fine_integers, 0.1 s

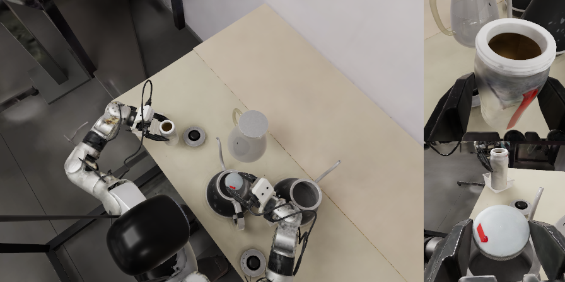R 257 15 208, -27 92 -28, 96 27 -4, 50. L 197 280 142, 61 -69 -39, -75 -66 1, 50. Camera 102 -88 996, 21 29 -94, 81 -59 0
25694,1453,20806,-11968,-15336,-8520,4980,19700,28012,14249,20914,-9332,13878,5012

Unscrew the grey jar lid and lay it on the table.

25971,-1578,20935,-12528,-14641,-9346,879,19197,30287,14655,21615,-8387,14525,776
